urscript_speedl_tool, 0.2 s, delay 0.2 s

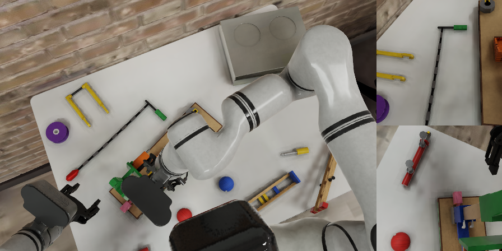R -68 802 111, -24 97 -1, -71 -16 69, 39. L -242 852 70, 22 85 47, 80 12 -59, 55. Camera 990, 0 96 27, 100 0 0

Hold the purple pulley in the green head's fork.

speedl(in_tool([-0.095, 0.001, -0.023, -0.12, -0.07, 0.00]), a=5) # right
rq_move(92) # right
speedl(in_tool([-0.067, -0.172, 0.142, 0.34, 0.52, -0.49]), a=5) # left
rq_move(0) # left
